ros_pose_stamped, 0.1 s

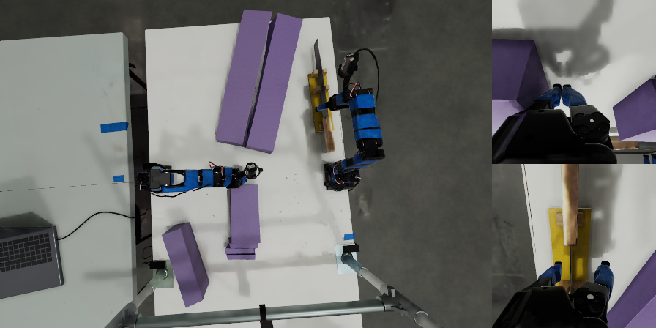R 244 -290 82, 13 1 -99, -10 100 0, 45. L 11 15 31, 0 -51 -86, 100 0 0, 0. Camera 5 4 717, 7 0 -100, -1 -100 0
right_pose: {position: {x: 0.2442, y: -0.2899, z: 0.0819}, orientation: {x: -0.048, y: 0.997, z: 0.003, w: 0.068}}
right_gripper: {position: 0.0453}
left_pose: {position: {x: 0.0109, y: 0.0155, z: 0.0310}, orientation: {x: 0.681, y: 0.684, z: -0.187, w: 0.186}}
left_gripper: {position: 0.0000}

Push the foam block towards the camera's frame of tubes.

right_pose: {position: {x: 0.2426, y: -0.2893, z: 0.0798}, orientation: {x: -0.048, y: 0.997, z: 0.003, w: 0.068}}
right_gripper: {position: 0.0465}
left_pose: {position: {x: -0.0073, y: 0.0267, z: 0.0309}, orientation: {x: 0.698, y: 0.667, z: -0.189, w: 0.180}}
